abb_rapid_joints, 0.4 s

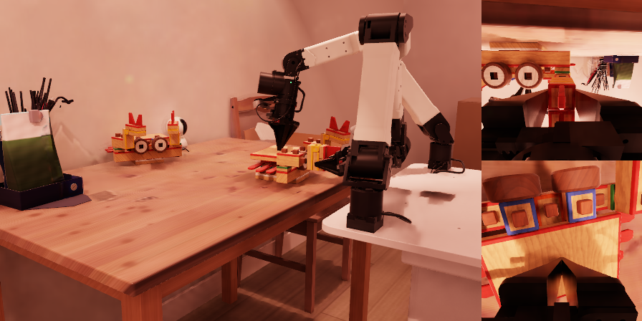R joints 35 129 112 -64 -11 37, 371 -5 92, -1 26 -97, 2 97 26, 0. L joints -82 107 36 -9 -80 -80, 202 74 78, 98 10 -19, -10 99 -1, 31. Camera -296 1139 334, 56 -80 -21, -82 -58 0
T_ROB_R: MoveAbsJ [34.9,128.7,111.7,-64.1,-11.5,36.6], vmax, fine, tool0;
T_ROB_R: g_MoveTo 0.0;
T_ROB_L: MoveAbsJ [-82.3,107.1,36.3,-8.7,-80.0,-80.4], vmax, fine, tool0;
T_ROB_L: g_MoveTo 31.0;

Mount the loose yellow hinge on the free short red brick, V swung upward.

T_ROB_R: MoveAbsJ [35.0,130.0,111.1,-64.5,-10.0,36.6], vmax, fine, tool0;
T_ROB_L: MoveAbsJ [-82.3,107.0,36.4,-8.9,-81.1,-80.4], vmax, fine, tool0;
T_ROB_L: g_MoveTo 18.7;
